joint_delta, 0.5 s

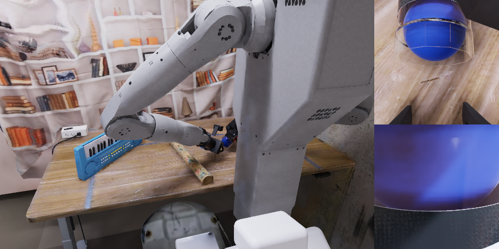R joints -11 -36 52 102 70 -19 53, 478 -90 47, 52 11 -85, 67 56 48, 65. L joints 17 48 -72 -103 35 14 -2, 385 33 34, 41 -66 -63, -84 -54 1, 42. Camera -706 495 678, 89 -24 -40, -26 -97 0

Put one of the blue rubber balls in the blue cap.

R485507537514588461549485 L503499500501500504499499
